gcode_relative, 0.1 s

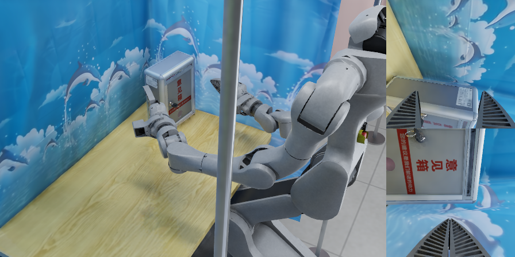R 586 -290 207, 94 -34 3, -3 1 100, 0. L 706 -16 218, 75 -65 -14, 18 -1 98, 113. Camera -222 1163 1206, 42 -68 -60, -85 -53 0

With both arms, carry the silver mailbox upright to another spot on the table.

T1 G91 G1 X9.8 Y-4.7 Z0.5 A-0.2 B0.0 C-0.1 S0.0
T2 G91 G1 X3.7 Y-4.3 Z-1.7 A0.0 B0.0 C0.0 S112.1
